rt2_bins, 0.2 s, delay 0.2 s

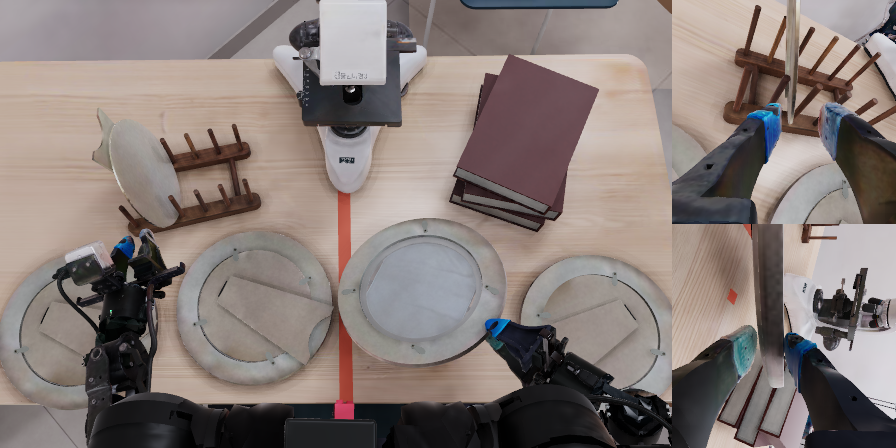R 163 -195 139, 60 70 -39, 30 25 92, 19. L 303 286 138, 93 7 -35, 20 -92 35, 24. Camera 7 3 998, 34 1 -94, -2 -100 -1

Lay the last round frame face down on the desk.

0 128 128 123 122 130 128 255 128 128 128 128 128 128 189
